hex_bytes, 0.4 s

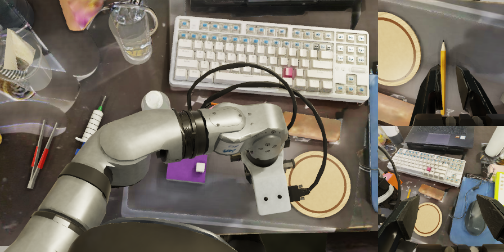R 295 530 95, -22 59 78, 97 5 23, 80. L 123 706 73, 13 94 -30, -99 9 -15, 20. Camera 729, 0 97 23, 100 0 0

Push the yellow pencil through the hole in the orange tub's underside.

8008008008008008000007E080287A800800800BE9
